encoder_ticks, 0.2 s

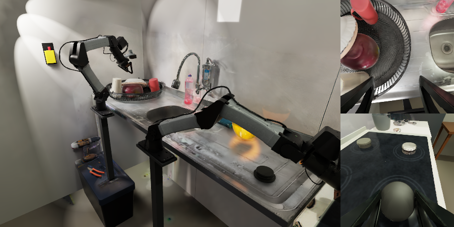R joints -74 153 133 -5 1 1, 197 -1008 241, 23 -88 -42, -97 -25 0, 54. L joints 17 61 69 -69 11 19, 243 349 365, 51 -5 -86, -9 -100 0, 72. Camera -460 -996 664, 57 72 -39, 78 -62 0
1209,3791,3560,1995,2064,2056,54,2239,2747,2829,1268,2176,2263,72

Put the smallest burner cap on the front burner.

1207,3880,3680,1937,2053,2051,50,2239,2747,2829,1268,2176,2263,72
